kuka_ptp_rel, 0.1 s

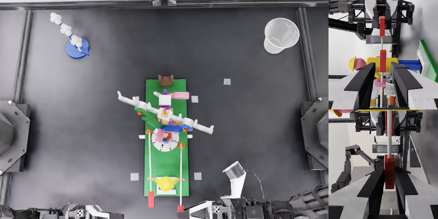R joints 42 32 41 44 -78 78, -200 -40 91, 1 100 0, 0 0 -100, 9. L joints -54 32 49 124 86 -83, -196 109 90, 3 -100 1, -2 -1 -100, 18. Camera -156 -7 800, 29 1 -96, -1 -100 -1

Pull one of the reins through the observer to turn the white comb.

R: PTP_REL {A1 -0.14, A2 -0.26, A3 0.68, A4 -1.40, A5 -0.09, A6 0.49}
R: GRIP(0.0)
L: GRIP(19.1)
